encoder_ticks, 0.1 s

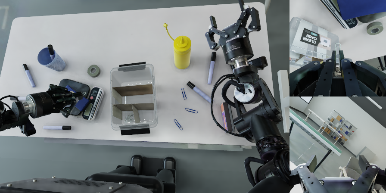R joints 34 -27 39 49 22 27 17, 586 -313 266, 97 22 6, 13 -77 62, 87. L joints -54 58 0 -112 -77 16 -6, 332 171 157, 41 -50 -77, 74 67 -4, 9. Camera 161 -193 851, 24 17 -95, 7 -98 -16
2435,1741,2491,2603,2299,2360,2238,87,1431,2711,2049,772,1175,2236,1980,9

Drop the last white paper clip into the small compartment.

2435,1741,2491,2603,2299,2360,2238,87,1459,2678,2053,732,1208,2195,1930,0
